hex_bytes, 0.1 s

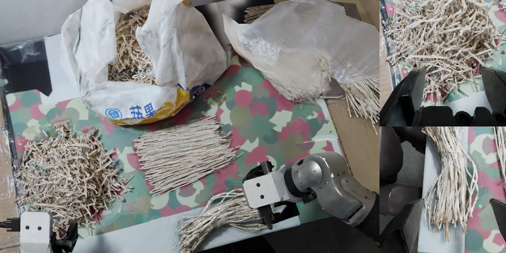R 116 902 106, -51 84 -17, -29 2 96, 69. L -237 908 69, 8 72 69, 99 -2 -10, 55. Camera 989, 0 97 26, 100 0 0

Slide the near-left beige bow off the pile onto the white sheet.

7F78167CC7F68247F427880080080080080080054D
